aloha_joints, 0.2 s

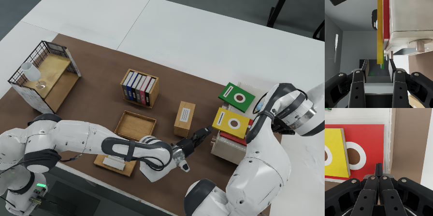R joints -27 8 2 -90 9 94 -21, 556 -604 281, 1 18 -98, -5 -98 -18, 0. L joints -62 43 -9 -75 131 136 -43, 492 -367 225, 85 -52 0, 0 0 -100, 39. Camera 5 -341 1189, 46 19 -87, 38 -93 0
[-1.076, 0.743, -0.158, -1.316, 2.282, 2.379, -0.753, 0.45, -0.464, 0.142, 0.033, -1.570, 0.152, 1.645, -0.362, 0.00]

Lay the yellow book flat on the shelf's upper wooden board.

[-1.062, 0.836, -0.161, -1.172, 2.257, 2.422, -0.702, 0.45, -0.464, 0.142, 0.034, -1.570, 0.152, 1.645, -0.362, 0.00]
